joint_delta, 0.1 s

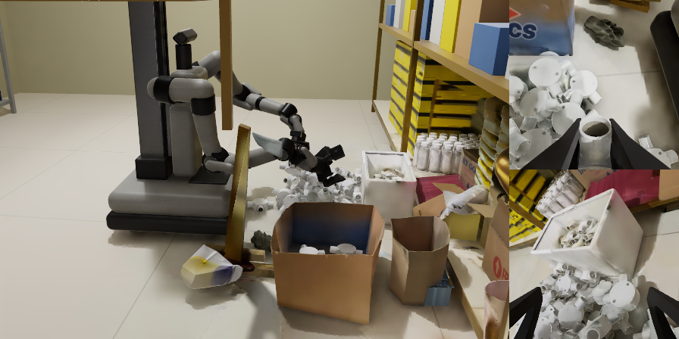R joints 3 -9 18 -116 11 67 -38, 581 -137 286, 75 59 -31, 30 -71 -64, 89. L joints -28 46 -41 -112 9 22 -66, 408 22 243, -16 -68 -71, -99 15 7, 23. Camera 462 -1811 885, -11 93 -34, 99 11 0

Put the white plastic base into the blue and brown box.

R504504491516552482472501 L518504555527549453482477
